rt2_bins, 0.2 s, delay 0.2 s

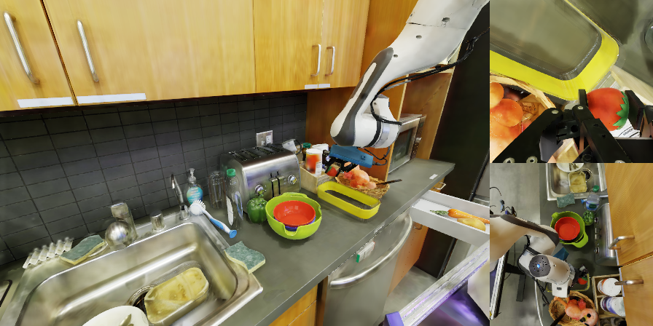R 523 -67 283, 42 -6 -91, 70 66 28, 41. Camera -16 584 630, 85 -39 -35, -44 -90 -6

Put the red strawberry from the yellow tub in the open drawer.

0 128 128 128 129 128 128 252
